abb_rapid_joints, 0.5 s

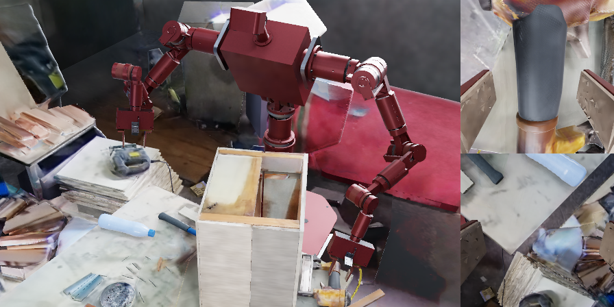R joints 157 -59 -86 -116 40 132 -24, 331 -416 309, 25 2 -97, 61 -78 15, 74. L joints 50 58 -56 -84 -28 47 -48, 365 470 53, 41 -16 -90, 29 -91 29, 56. Camera 1680 739 1450, -73 -39 -56, -47 88 0
T_ROB_R: MoveAbsJ [157.0,-59.2,-86.5,-116.5,40.1,131.7,-23.8], vmax, fine, tool0;
T_ROB_R: g_MoveTo 74.0;
T_ROB_L: MoveAbsJ [50.1,58.3,-56.4,-84.3,-27.9,47.3,-47.8], vmax, fine, tool0;
T_ROB_L: g_MoveTo 55.9;

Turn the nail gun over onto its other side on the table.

T_ROB_R: MoveAbsJ [156.6,-59.4,-86.6,-116.8,40.0,131.6,-23.6], vmax, fine, tool0;
T_ROB_L: MoveAbsJ [47.5,61.8,-54.9,-76.7,-27.2,43.7,-46.8], vmax, fine, tool0;
T_ROB_L: g_MoveTo 54.5;
